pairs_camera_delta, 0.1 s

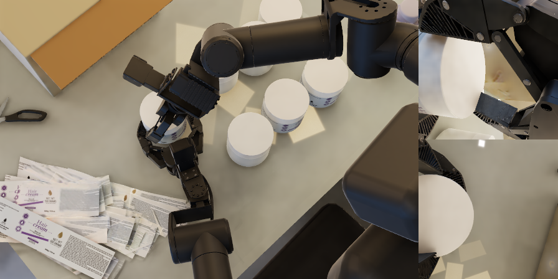R -107 -57 1237, -33 17 93, 42 -85 31, 100. L -112 -64 1275, -37 -79 48, 93 -36 13, 99. Camera 1214, 0 -32 -95

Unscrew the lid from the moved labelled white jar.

R: position x=+2 y=-2 z=+0 rotation rx=+0.6 ry=-4.0 rz=-14.5 grip=-41 | L: position x=+2 y=+1 z=+1 rotation rx=-0.2 ry=+0.2 rz=+0.1 grip=-40
